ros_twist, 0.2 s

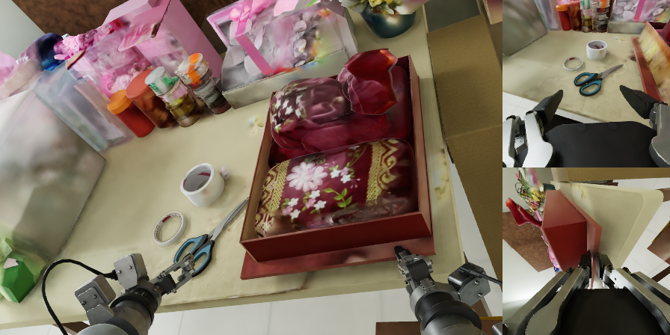R 480 -73 43, 83 39 -40, -44 1 -90, 12. L 493 346 98, 78 26 -57, 31 -95 0, 97. Camera 91 -242 705, 63 46 -63, 12 -86 -50

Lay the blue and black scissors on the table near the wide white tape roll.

right_twist: {linear: {x: -0.001, y: 0.001, z: -0.024}, angular: {x: 0.00, y: 0.00, z: 0.00}}
right_gripper: {position: 0.000}
left_twist: {linear: {x: -0.002, y: 0.000, z: 0.001}, angular: {x: 0.00, y: 0.00, z: 0.00}}
left_gripper: {position: 0.097}
